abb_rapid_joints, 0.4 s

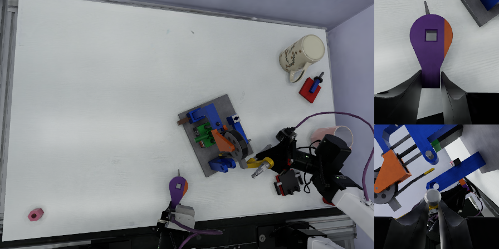R joints -6 88 32 6 -67 71, 272 -162 114, 34 89 -30, -54 -8 -84, 12. L joints -81 65 29 -21 -47 -58, 141 85 64, 79 -25 -56, -22 -97 13, 24. Camera 297 199 700, 12 -23 -97, -2 -97 23
T_ROB_R: MoveAbsJ [-5.6,87.6,31.6,6.0,-67.1,71.0], vmax, fine, tool0;
T_ROB_R: g_MoveTo 12.0;
T_ROB_L: MoveAbsJ [-81.0,65.2,28.9,-20.9,-47.3,-57.8], vmax, fine, tool0;
T_ROB_L: g_MoveTo 23.8;

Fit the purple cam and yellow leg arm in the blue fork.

T_ROB_R: MoveAbsJ [-5.6,87.6,31.7,6.0,-67.1,71.0], vmax, fine, tool0;
T_ROB_R: g_MoveTo 0.0;
T_ROB_L: MoveAbsJ [-85.6,69.6,34.5,-6.4,-55.2,-69.4], vmax, fine, tool0;
T_ROB_L: g_MoveTo 0.0;
